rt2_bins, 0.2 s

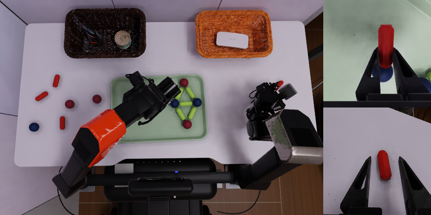R 342 -470 51, 59 -74 -32, -79 -60 -8, 35. L 314 42 56, 34 13 -93, 51 -86 7, 17. Camera 145 -2 874, 15 -1 -99, -2 -100 0

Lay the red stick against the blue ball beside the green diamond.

0 128 128 128 128 128 128 156 128 128 120 130 131 127 255
